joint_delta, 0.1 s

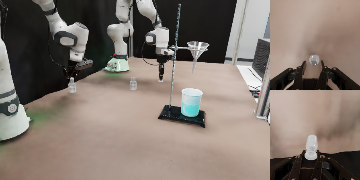R joints 63 8 28 -145 42 148 61, -65 -63 89, -41 6 -91, -16 -99 0, 38. L joints -24 11 1 -148 1 159 -44, 408 360 37, 0 0 -100, 35 -94 0, 48. Camera 712 -914 430, -35 87 -36, 93 37 0

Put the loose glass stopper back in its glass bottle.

R501508500506501501501528 L500517500503500521500460
